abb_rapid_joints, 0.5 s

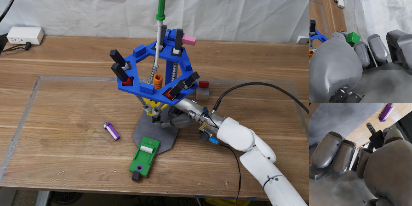R joints -41 -23 -25 -69 -12 33 23, 533 26 83, -20 85 -49, -97 -23 -1, 27, tips -30 -149 234, -28 -187 237, -7 -141 131, 15 -145 126, 32 -144 124. L joints -91 13 109 -105 5 14 -72, 524 19 567, 40 79 -47, 89 -45 0, 19, tips -47 146 236, -46 174 236, -18 134 146, 1 139 144, 16 150 121. Camera 2 10 853, 61 3 -79, 5 -100 1
T_ROB_R: MoveAbsJ [-41.1,-23.3,-25.0,-68.5,-11.6,33.2,23.2], vmax, fine, tool0;
T_ROB_R: g_MoveTo 27.1;
T_ROB_R: Set_thumb [-29.5,-148.6,233.9];
T_ROB_R: Set_index [-28.0,-187.0,236.6];
T_ROB_R: Set_middle [-6.7,-140.7,131.4];
T_ROB_R: Set_ring [15.2,-145.2,126.4];
T_ROB_R: Set_little [31.7,-144.2,124.2];
T_ROB_L: MoveAbsJ [-91.4,12.6,109.2,-104.7,5.2,14.5,-72.0], vmax, fine, tool0;
T_ROB_L: g_MoveTo 19.5;
T_ROB_L: Set_thumb [-46.9,146.3,235.7];
T_ROB_L: Set_index [-45.9,174.0,236.2];
T_ROB_L: Set_middle [-17.5,134.4,146.0];
T_ROB_L: Set_ring [1.3,138.5,143.5];
T_ROB_L: Set_little [16.1,149.7,121.4];

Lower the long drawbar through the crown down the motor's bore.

T_ROB_R: MoveAbsJ [-42.5,-24.4,-24.0,-73.4,-10.6,30.0,24.6], vmax, fine, tool0;
T_ROB_R: g_MoveTo 0.0;
T_ROB_R: Set_thumb [-29.6,-148.5,233.9];
T_ROB_R: Set_index [-27.9,-186.5,236.5];
T_ROB_R: Set_ring [15.2,-145.2,126.3];
T_ROB_R: Set_little [31.7,-144.1,124.4];
T_ROB_L: g_MoveTo 0.0;
T_ROB_L: Set_index [-45.8,173.7,236.1];
